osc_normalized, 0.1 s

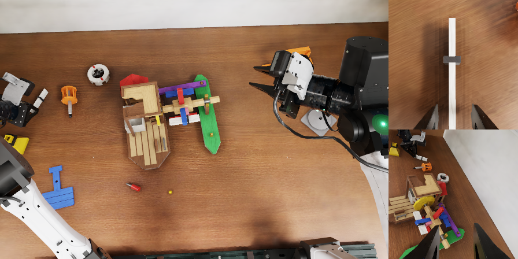R 331 -104 387, 51 76 -40, 85 -37 36, 26. L 463 508 23, 44 -22 -87, -42 -91 1, 28. Camera 19 32 914, 37 -2 -93, -4 -100 0

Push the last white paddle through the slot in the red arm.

[0.000, 0.000, 0.000, 0.000, 0.000, 0.000, 0.43, 0.000, 0.002, -0.009, 0.001, -0.004, 0.002, 0.39]
